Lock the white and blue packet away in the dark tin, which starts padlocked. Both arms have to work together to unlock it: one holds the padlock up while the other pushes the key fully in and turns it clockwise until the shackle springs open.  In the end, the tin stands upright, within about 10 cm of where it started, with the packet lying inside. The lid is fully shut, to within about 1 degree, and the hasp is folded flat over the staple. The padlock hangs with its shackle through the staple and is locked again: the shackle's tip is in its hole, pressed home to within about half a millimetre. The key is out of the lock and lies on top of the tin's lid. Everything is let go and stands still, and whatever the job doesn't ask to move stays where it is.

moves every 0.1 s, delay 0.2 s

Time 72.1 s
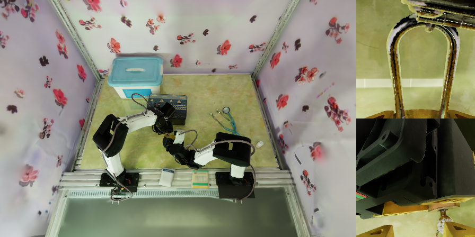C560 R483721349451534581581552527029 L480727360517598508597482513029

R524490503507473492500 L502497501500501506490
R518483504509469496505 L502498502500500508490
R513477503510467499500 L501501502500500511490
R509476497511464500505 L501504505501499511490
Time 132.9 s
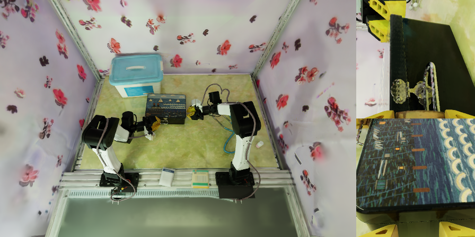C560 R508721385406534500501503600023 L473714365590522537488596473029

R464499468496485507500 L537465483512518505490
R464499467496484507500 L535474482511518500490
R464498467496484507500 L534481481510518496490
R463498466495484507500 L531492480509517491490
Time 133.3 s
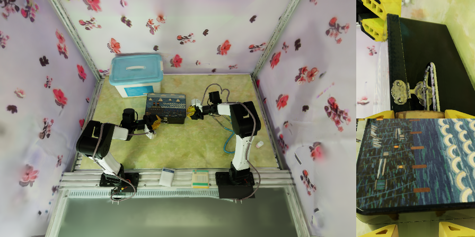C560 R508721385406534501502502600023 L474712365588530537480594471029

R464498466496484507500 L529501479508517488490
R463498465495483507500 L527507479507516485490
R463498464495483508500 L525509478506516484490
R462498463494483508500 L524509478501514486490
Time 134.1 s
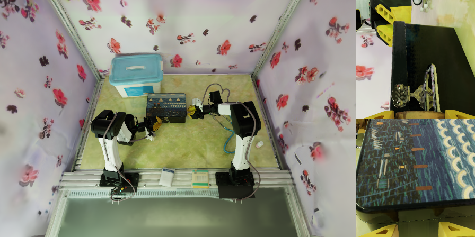C560 R509721387406535504504500600023 L474716366592511537495599484030

R461498461493482508500 L529478476496513508490
R461498461493482508500 L531471477501514511490
R462498461493482508500 L533466479507515512490
R462499462493483507500 L534469482509516509490
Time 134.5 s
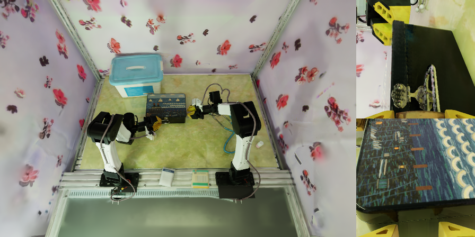C560 R509721387406535503503500600023 L474715365592516537493597476029

R462499462494483507500 L535471483509517506490
R462499462493483507500 L533480482509517501490
R462498462493483508500 L531487481508517498490
R462498461493482508500 L529496480507516493490
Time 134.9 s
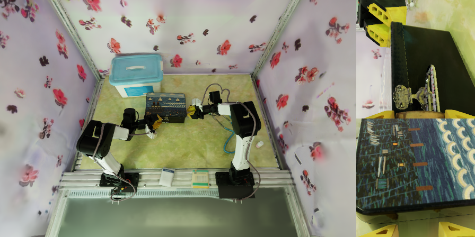C560 R509721387406535503503500600023 L475711365589529537481594473029

R462498461493482508500 L526506480506515489490
R461497461493482508500 L525512479505514486490
R461496460493482509500 L523513478504514485490
R461495461493482509500 L522506479502513489490
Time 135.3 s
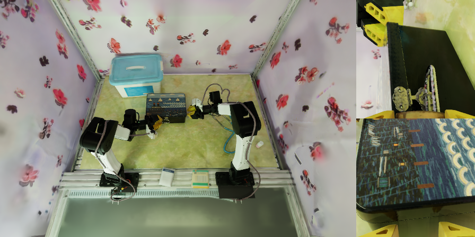C560 R509722387407536504504500600023 L476713366589527537483595473029

R461495460493482509500 L522507480497512491490
R461495460493481509500 L522508480494511493490
R461495460493481509500 L522504480494511497490
R461495459493481509500 L523498480494511500490
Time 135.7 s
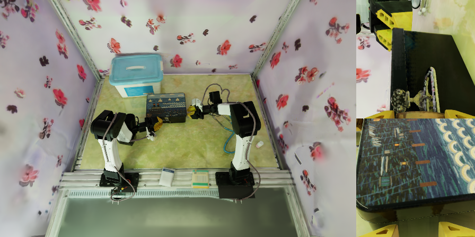C560 R509722387407536504504500600023 L475716365593512536494598482029

R461494460493481509500 L523498480494511502490
R461495460493481509500 L524495479495511503490
R461495460493482509500 L524493480498511504490
R461494460493482509500 L525490480500511505490
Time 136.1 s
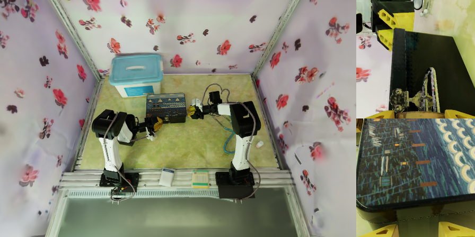C560 R509722387407536504504500600023 L475716365593512535495598479029

R462494461493482509500 L526488480503511505490
R462495461493482509500 L526487481504512505490
R463495461493482509500 L526485482506512504490
R463495461493482509500 L526486482506513503490
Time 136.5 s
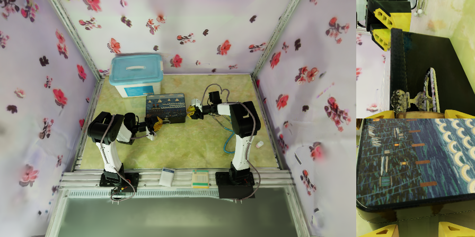C560 R509722387407536503504500600023 L476715365592517535492596474029

R464495462493482509500 L526486483507513501490
R464495462493483509500 L526486483507513500490
R464494462493483509500 L526486484507513500490
R464495462493483509500 L526486484506513500490
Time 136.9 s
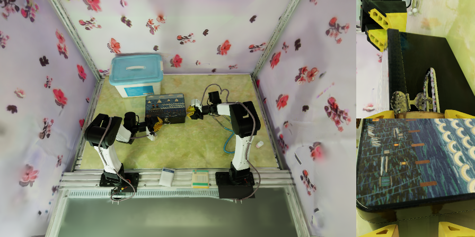C560 R508722386407536503503500600023 L476715364591521535489596474029

R464495462493483509500 L526486484506513499490
R464495462493483509500 L526486484506513499490
R465494463493483509500 L526486484506513499490
R465494463494483509500 L525486486506514499490
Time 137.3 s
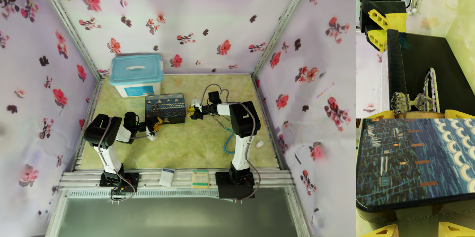C560 R508722386407536503503500600023 L476715364591521535488596474029

R465493464495483509500 L524486487506515499490
R464492464495483509500 L524486488506516498490
R464491464496483509500 L524485489505517498490
R462490463497483509500 L528472489507519502490
R461489461497482509500 L532459490510521505490
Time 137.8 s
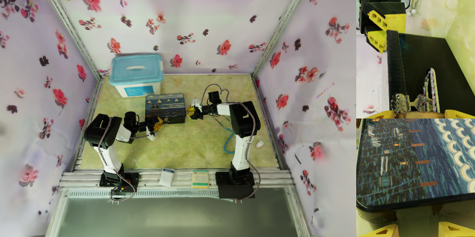C560 R508722386407536503503499600023 L476715364591521534487596474029

R461489461497482509500 L532459490511521505490
R461489460497482509500 L532461490514522503490
R461489460496482509500 L529475488513520497490
R461489459496481510500 L527486485511517492490
